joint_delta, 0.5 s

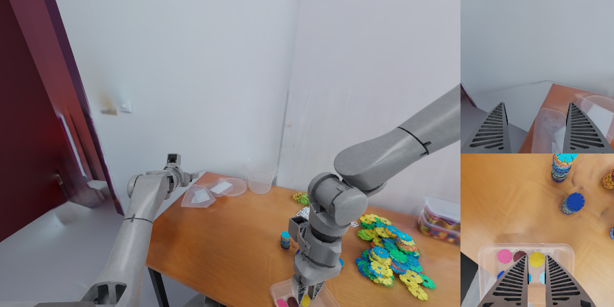R joints 39 -43 -155 -135 152 -16 -43, 45 -178 22, 0 0 -100, 27 -96 0, 32. L joints 68 0 0 -101 0 55 1, 508 233 117, 88 1 -47, 1 -100 -1, 119. Base. Camera -240 25 584, 90 -1 -43, -1 -100 0

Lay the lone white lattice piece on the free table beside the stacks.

R600471498489550417488499 B500500500
